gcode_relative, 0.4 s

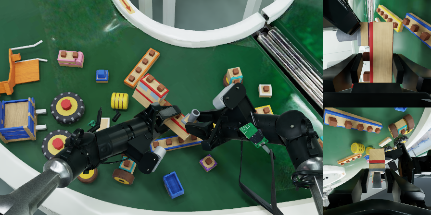R 397 28 149, 16 83 -54, -83 41 39, 30. L 408 76 129, 64 -67 -39, -27 28 -92, 43. Camera 10 22 1019, 42 9 -90, 20 -98 0

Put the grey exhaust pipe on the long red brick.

T1 G91 G1 X-1.8 Y1.1 Z-1.2 A-0.1 B0.1 C0.3 S51.8
T2 G91 G1 X0.8 Y0.4 Z-1.5 A0.8 B-0.1 C0.1 S0.0
